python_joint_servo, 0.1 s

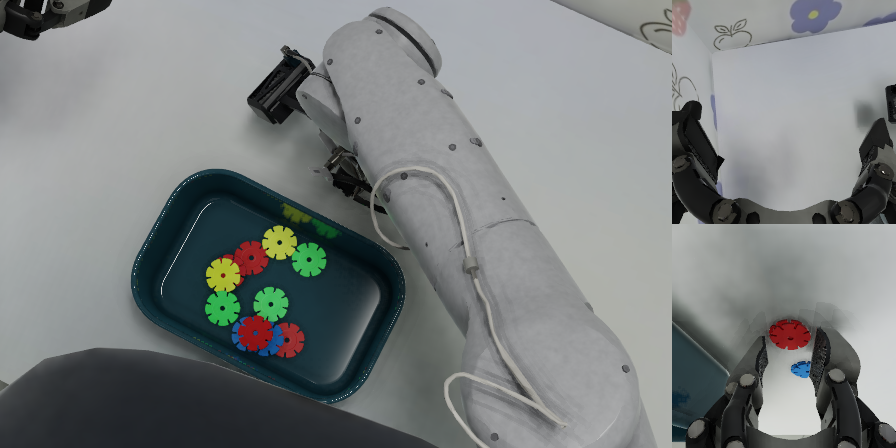R joints -15 -108 -24 -24 -7 -21 66, 437 43 16, -3 -6 -100, 95 -32 -1, 38. L joints 82 -84 -117 -118 62 -34 -70, 460 349 243, 79 -20 -58, -26 -96 -3, 121. Camera 193 -10 1037, 17 7 -98, 37 -93 0
right.servo_j([-0.263, -1.886, -0.419, -0.424, -0.121, -0.365, 1.158])
right.gripper.move(0.038)
left.servo_j([1.434, -1.469, -2.036, -2.055, 1.078, -0.594, -1.221])
left.gripper.move(0.121)

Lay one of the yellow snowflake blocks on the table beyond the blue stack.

right.servo_j([-0.264, -1.890, -0.420, -0.417, -0.122, -0.367, 1.157])
right.gripper.move(0.044)
